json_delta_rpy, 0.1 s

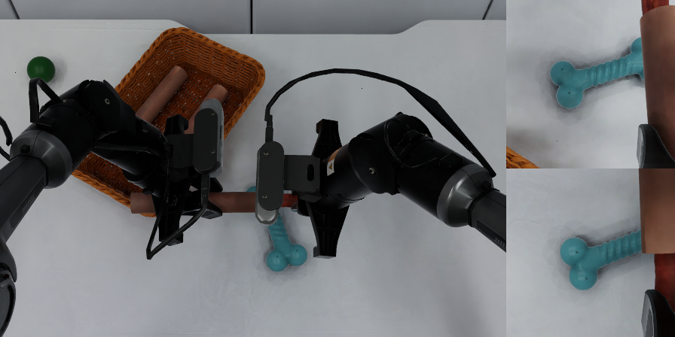R 349 -25 149, 20 31 -93, 98 -5 20, 12. L 350 87 151, -1 -54 -84, -100 0 1, 26. Camera -7 38 931, 46 0 -89, -1 -100 0

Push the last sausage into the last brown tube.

{"right": {"position": {"x": 0.0, "y": 1.4, "z": -0.2}, "grip": 0.08}, "left": {"position": {"x": 0.4, "y": -0.2, "z": 0.1}, "grip": 0.22}}
